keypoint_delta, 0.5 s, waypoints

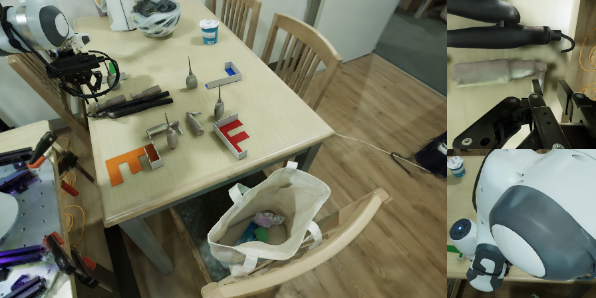R -466 540 658, 2 100 -6, -87 -1 -49, 24. Camera 584, 0 78 63, 100 0 0

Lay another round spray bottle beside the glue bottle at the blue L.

R499528509506499503498501501
